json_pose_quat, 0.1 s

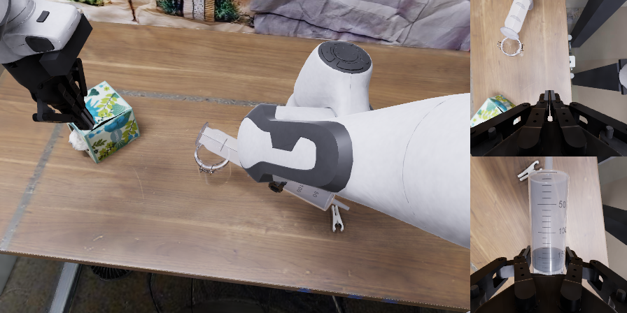R 455 -57 170, 5 15 -99, -93 36 1, 46. L 420 271 338, -4 -27 -96, -100 6 3, 1. Camera 14 -15 885, 55 6 -83, 11 -99 0
{"right": {"position": [0.455, -0.057, 0.170], "rotation": [0.064, -0.565, 0.821, 0.050], "gripper": 0.046}, "left": {"position": [0.420, 0.271, 0.338], "rotation": [0.108, 0.680, -0.721, 0.083], "gripper": 0.001}}

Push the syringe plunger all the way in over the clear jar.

{"right": {"position": [0.459, -0.044, 0.180], "rotation": [0.080, -0.570, 0.815, 0.068], "gripper": 0.006}, "left": {"position": [0.433, 0.273, 0.343], "rotation": [0.125, 0.674, -0.722, 0.094], "gripper": 0.000}}
